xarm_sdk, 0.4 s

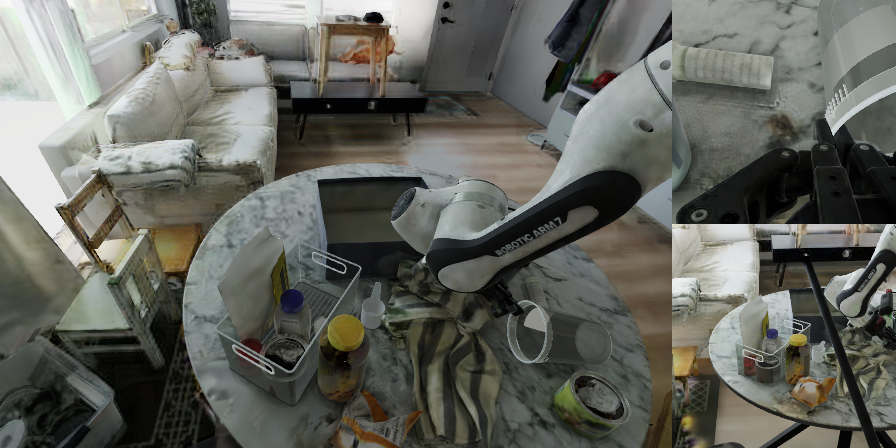R 429 -138 54, -61 -50 -62, -66 75 3, 7. Camera 370 431 585, 58 -53 -62, -65 -76 5
arm.set_servo_cartesian([429.2, -137.5, 53.9, 177.1, -52.0, -136.6])
arm.set_gripper_position(66)

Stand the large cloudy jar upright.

arm.set_servo_cartesian([429.7, -141.7, 54.6, 179.2, -52.0, -138.3])
arm.set_gripper_position(556)
